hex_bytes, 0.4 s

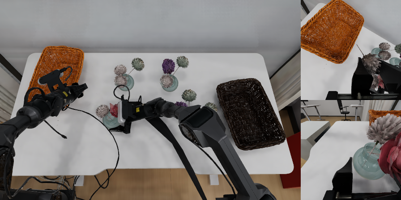R -152 877 320, -88 47 -7, -8 0 100, 80. L -277 737 388, 5 78 63, 90 -31 32, 38. Camera 907, 1 90 43, 100 -1 0

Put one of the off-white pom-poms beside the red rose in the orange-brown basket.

8008008008008008004E898070495E8977F88D9B88
